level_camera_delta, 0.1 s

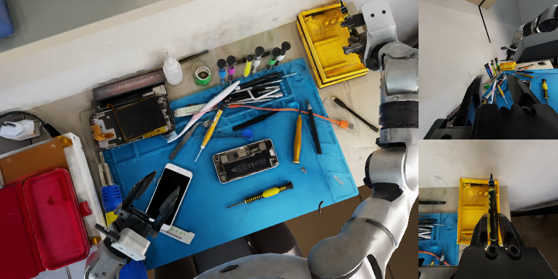R 284 794 335, -14 79 60, 95 -5 30, 17. L -74 703 49, 60 -15 78, 77 35 -53, 41. Camera 867, 0 99 17, 100 0 0

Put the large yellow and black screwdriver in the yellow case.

R499508500501501496484 L500500500500500500499
